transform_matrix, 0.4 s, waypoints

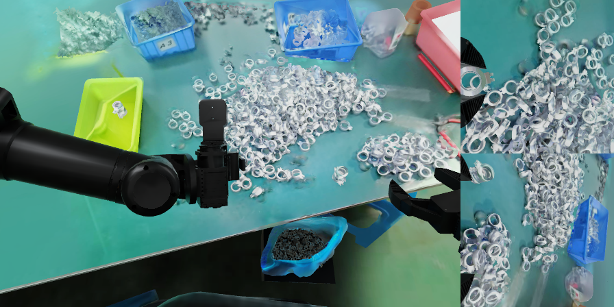R 373 -338 121, 80 21 -56, 27 -96 2, 94. L 415 70 106, 50 1 -87, 2 -100 0, 29. Camera 150 0 698, 43 9 -90, 4 -100 -8
right matrix: 0.538 0.268 0.799 0.373 0.171 -0.963 0.208 -0.338 0.825 0.024 -0.564 0.121; gripper: 0.094
left matrix: 0.868 0.020 0.497 0.415 0.019 -1.000 0.008 0.070 0.497 0.002 -0.868 0.106; gripper: 0.029

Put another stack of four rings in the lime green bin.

left matrix: 0.863 0.090 0.498 0.481 0.075 -0.996 0.049 0.221 0.500 -0.005 -0.866 0.108; gripper: 0.000
